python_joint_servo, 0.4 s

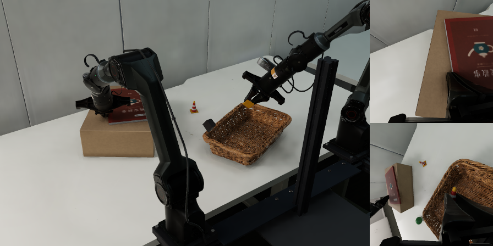R joints 26 82 -30 -11 4 79, 294 -174 129, 55 27 -79, -53 -62 -58, 15. L joints 0 119 -82 -33 28 51, 512 252 115, 51 -25 -82, -45 -89 -1, 2. Camera -592 705 805, 70 -48 -53, -57 -82 0
right.servo_j([0.450, 1.425, -0.518, -0.200, 0.064, 1.384])
right.gripper.move(0.015)
left.servo_j([-0.004, 2.080, -1.430, -0.578, 0.485, 0.895])
left.gripper.move(0.002)

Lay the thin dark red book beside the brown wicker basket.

right.servo_j([0.021, 1.564, -0.475, -0.616, -0.459, 0.848])
right.gripper.move(0.000)
left.servo_j([-0.185, 1.972, -1.245, -0.201, 0.353, 0.277])
